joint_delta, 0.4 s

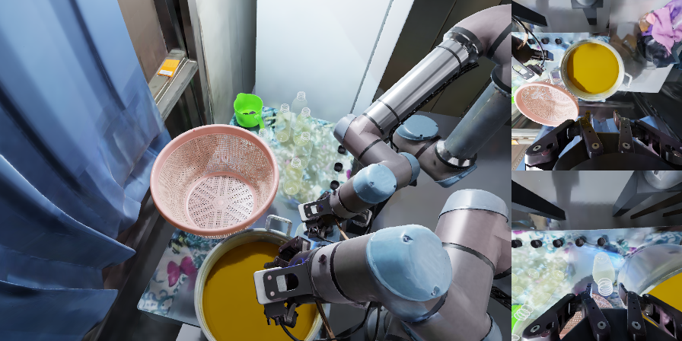R joints 137 -89 119 -132 -105 49, 295 105 183, 34 -2 -94, 5 100 0, 56. L joints 71 -127 112 -103 -81 -14, 372 358 443, 51 -2 -86, 3 100 0, 52. Camera 356 505 1036, 13 -53 -84, -97 -24 0

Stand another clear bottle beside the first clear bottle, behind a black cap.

R346341494658581345500 L500500500500500500499
